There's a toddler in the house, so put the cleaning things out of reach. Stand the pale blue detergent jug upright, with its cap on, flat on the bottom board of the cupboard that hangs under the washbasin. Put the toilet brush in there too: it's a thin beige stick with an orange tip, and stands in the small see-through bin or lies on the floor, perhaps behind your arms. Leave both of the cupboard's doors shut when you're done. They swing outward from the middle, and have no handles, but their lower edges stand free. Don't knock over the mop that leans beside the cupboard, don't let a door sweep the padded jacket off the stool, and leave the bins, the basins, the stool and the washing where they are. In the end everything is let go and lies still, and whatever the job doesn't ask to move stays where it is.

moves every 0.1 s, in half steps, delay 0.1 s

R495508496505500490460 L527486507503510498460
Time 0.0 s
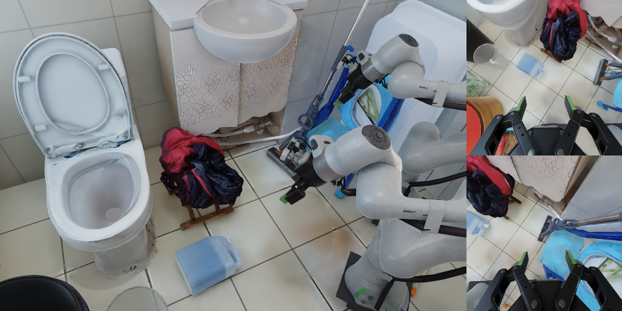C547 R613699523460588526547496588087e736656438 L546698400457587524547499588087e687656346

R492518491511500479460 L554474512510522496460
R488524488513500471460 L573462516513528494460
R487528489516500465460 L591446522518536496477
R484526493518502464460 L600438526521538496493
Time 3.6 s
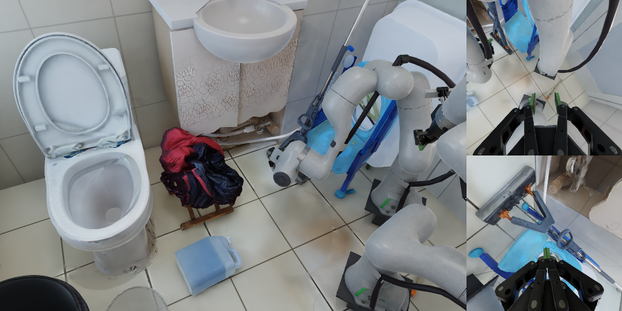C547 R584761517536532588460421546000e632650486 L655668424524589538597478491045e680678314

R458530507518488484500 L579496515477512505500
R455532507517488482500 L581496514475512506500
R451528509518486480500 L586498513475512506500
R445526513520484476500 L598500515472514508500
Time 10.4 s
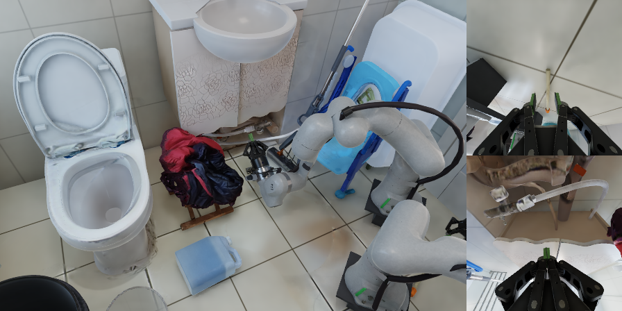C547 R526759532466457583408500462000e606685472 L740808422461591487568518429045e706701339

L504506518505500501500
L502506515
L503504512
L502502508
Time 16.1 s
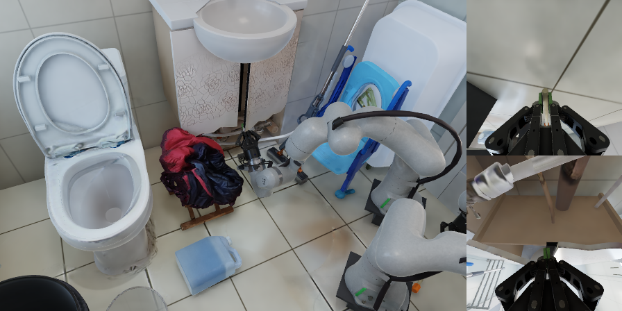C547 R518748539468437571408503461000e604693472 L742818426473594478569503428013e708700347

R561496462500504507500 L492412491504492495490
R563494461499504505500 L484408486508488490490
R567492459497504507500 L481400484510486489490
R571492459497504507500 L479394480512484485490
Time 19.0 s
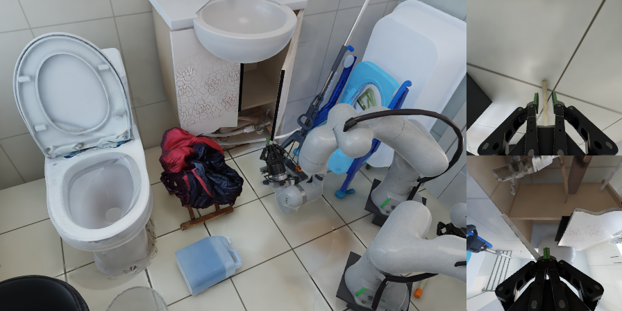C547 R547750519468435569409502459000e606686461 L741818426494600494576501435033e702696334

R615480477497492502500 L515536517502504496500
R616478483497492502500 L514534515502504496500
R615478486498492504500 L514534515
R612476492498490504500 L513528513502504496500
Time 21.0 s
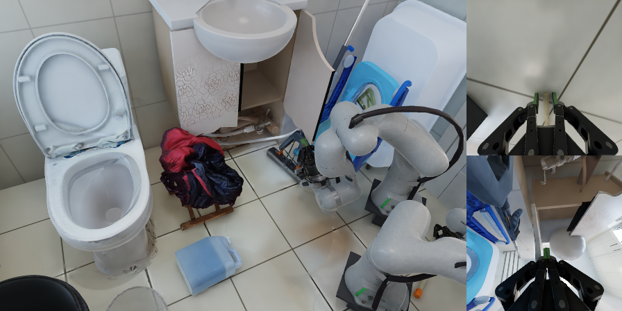C547 R586750519459436565414502448000e608682459 L743826429495600496574502433033e704704335

R523480500 L501494495
R523480500 L500496496
R523480500 L500496496
R521484499 L500496496
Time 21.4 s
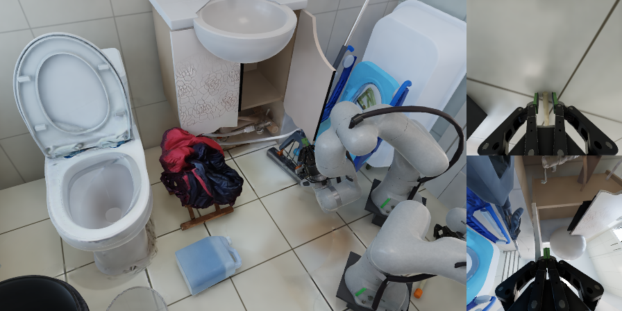C547 R587750519460436565414502448000e608681459 L743826429495600496574501433033e704704335

R513488499 L498498497
R506492499
R502496499 L497498499
L496500500
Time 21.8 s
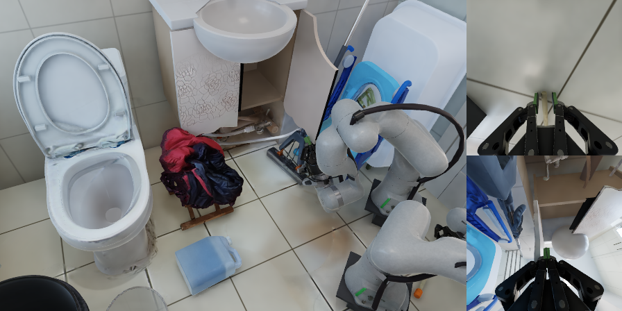C547 R589748519461436566414500449000e609680461 L744825428495600496574500433033e704703335

L496500500
R497506499 L495500499
R497506499 L495500499
R497506499
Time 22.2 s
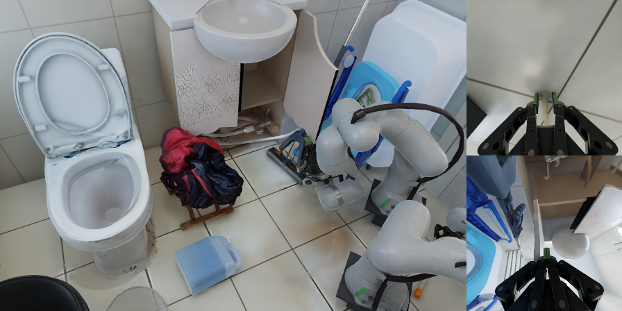C547 R589747519461436566414499449000e609679461 L743825428495600495575500433033e704703336

R497506499
R497506499
R497506499
R497506499
R497506499
R497506499
R497506499
R497506499
R497506499
R497504499
hold
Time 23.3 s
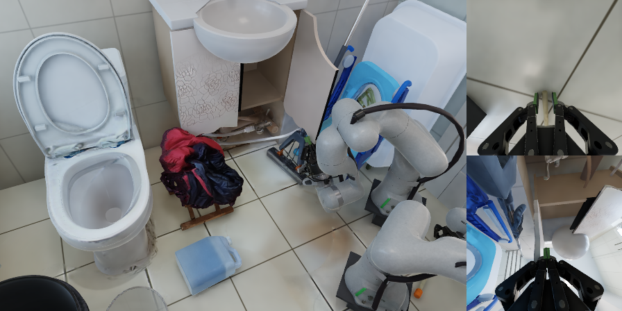C547 R589747519461436566414500449000e609679461 L743825428495600495575500433033e704703336

hold
hold
hold
hold
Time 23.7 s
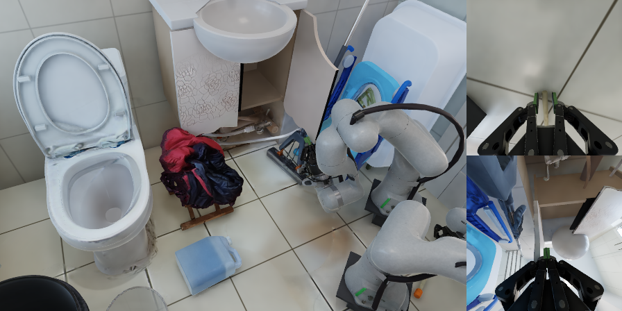C547 R589748519461436566414500449000e608680461 L743825428495600495575500433033e704703335

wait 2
L494500494
L490502492
L487502487
L489502490
L493504493
L498504497
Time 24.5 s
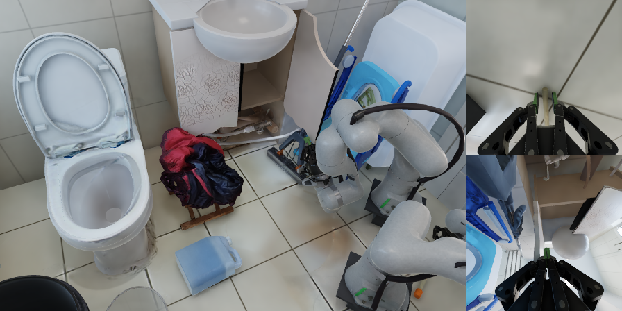C547 R589748519461436566414499449000e608680461 L741826426494600495574501433033e703703334

hold
L504502502
L504502502
L504502502
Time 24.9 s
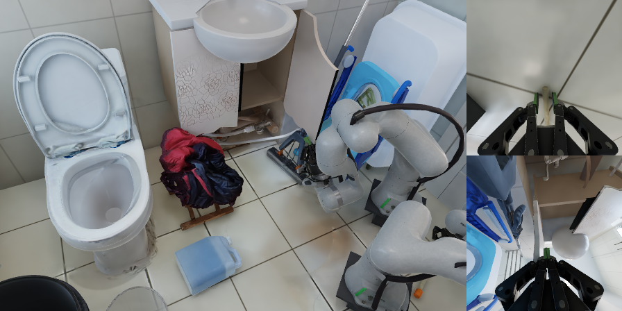C547 R589748519461436566414500449000e608680461 L740826426494600495574501433033e703702334

L504502500
L504502500
L504500500
hold
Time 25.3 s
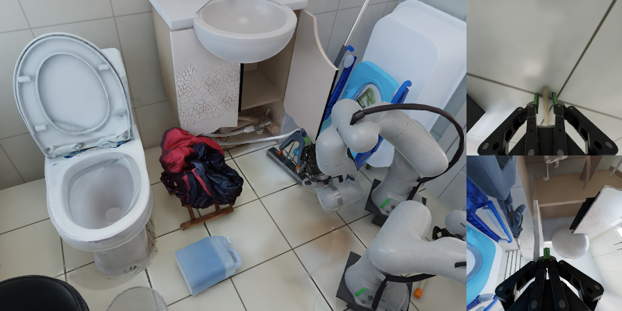C547 R589748519461436566414500449000e608680461 L741826426495600496574501433033e703702334

hold
hold
hold
L500500500500500500466
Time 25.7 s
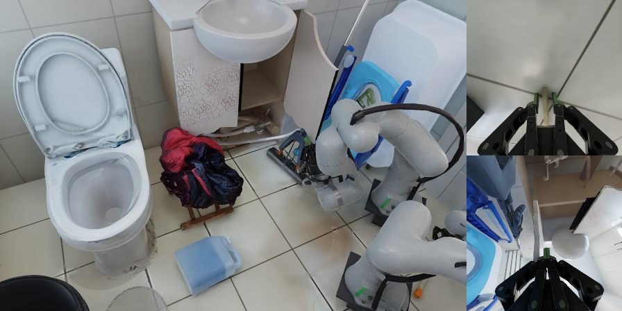C547 R589748519461436566414500449000e608680461 L741826426495600496574501433033e703702334

L500500500500500500466
L500500500500500500468
L500500500500500500485
L500500500500500500486
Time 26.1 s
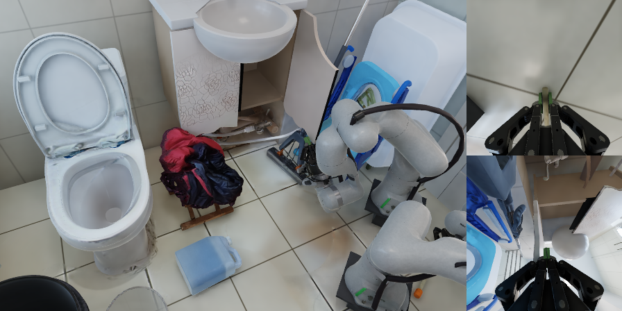C547 R589748519461436566414500449000e608680461 L741826426495600495574501433014e703702334

L500500500500500500486
L500500500500500500486
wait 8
L500490500
L500480500
L500458500
L500438500
L496444498
L491460494
L487478489496500505490
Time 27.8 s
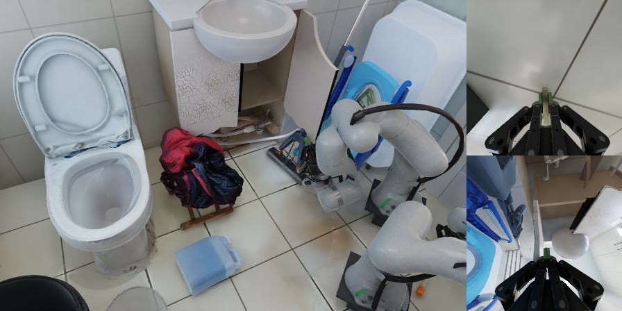C547 R589748519461436566414500449000e608680461 L743820427499600497575499434014e702699332

L484488493495500508490
L486490497496502509490
L488492496498502508490
L492492498497502507490
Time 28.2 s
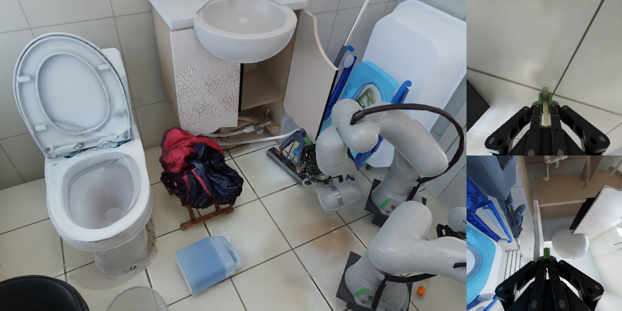C547 R589748519461436566414500449000e608680461 L741819426497600496575499434014e702698332

L497492499
L502496499
L504498500
L504500500
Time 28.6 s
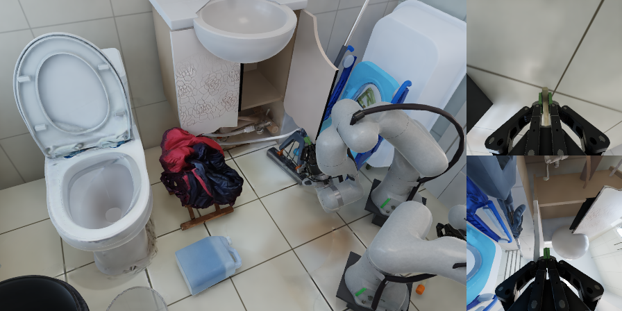C547 R589748519461436566414500449000e608680461 L740818426495600495574500433014e702697332

L504502500
L503502501
L503502501
L503502501
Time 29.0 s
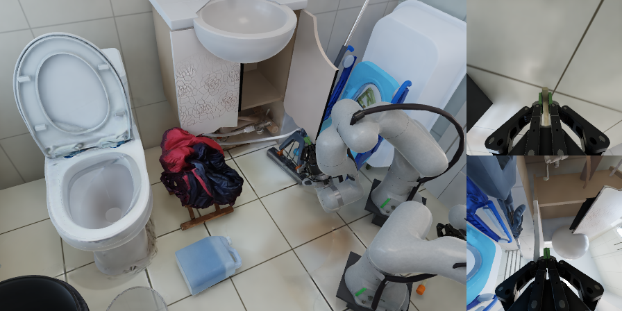C547 R589748519461436566414500449000e608680461 L741818426495600495574500433014e702697332

L503502501
hold
hold
hold
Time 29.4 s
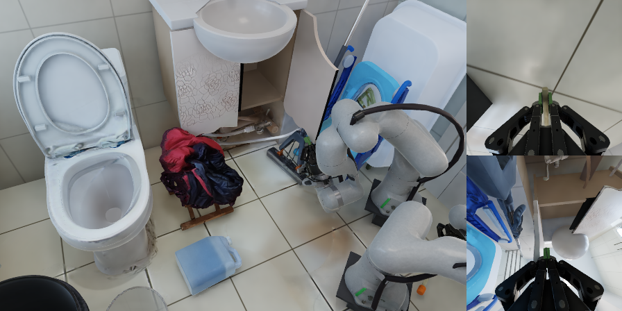C547 R589748519461436566414500449000e608680461 L741818426495600495574500433014e702697332

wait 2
L504474507
L506444510
L508442509
L509424504500496496490
L507414496500494493490
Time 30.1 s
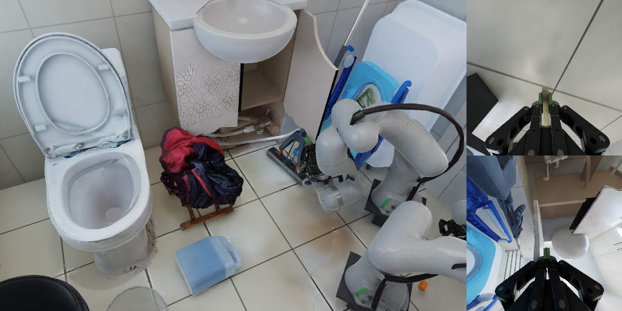C547 R589748519461436566414500449000e608680461 L742812428494600495574501433014e701695333

L501422490500494493490
L490416483500490488490
L481412476501486486490
L474406473501484483490
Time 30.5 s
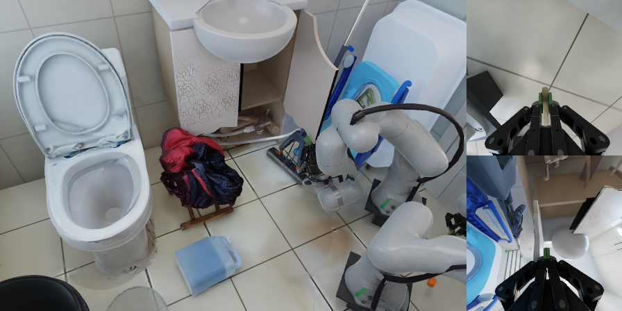C547 R589748519461436566414500449000e609680461 L744801429498600496577499436014e699689331

L472400470500482481490
L470398467501480478490
L470398467501480478490
L472422470500484484490
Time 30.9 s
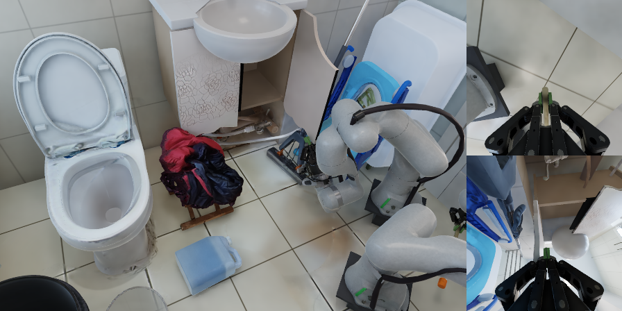C547 R589748519461436566414500449000e609680461 L742786427507600498582493443014e692681326

L473424472501484483490
L475424475500482481490
L475412478502480480490e422448461
L479428480503484482490
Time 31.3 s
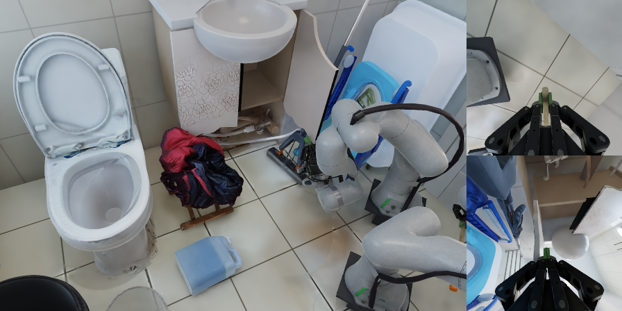C547 R589748519461436566414500449000e609680461 L740774425515599500586487450014e684675320

L478424479502484480490
L478422479502482480490
L478412483504480479490
L481428484504484484490
